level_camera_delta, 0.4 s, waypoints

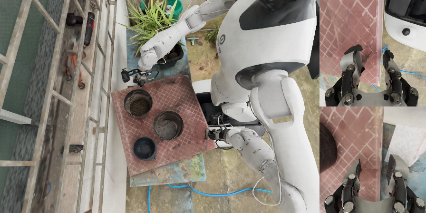R -140 1014 466, -34 88 -33, -28 24 93, 52. L 291 1017 167, -37 89 28, 91 29 28, 39. Camera 1045, 0 95 31, 100 0 0

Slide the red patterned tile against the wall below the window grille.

R505507503500500500499 L507506492500500500501
